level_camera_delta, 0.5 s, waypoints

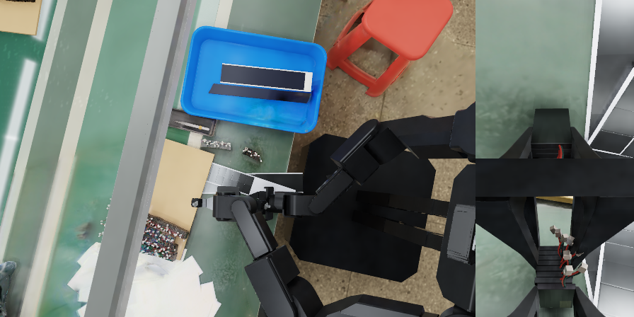R 14 1109 -75, -93 37 3, 3 1 100, 23. L -24 1104 -75, 10 99 0, 3 0 100, 23. Camera 1133, 0 100 6, 100 0 0

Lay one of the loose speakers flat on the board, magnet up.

R506496500500500501497 L500500500500500500496
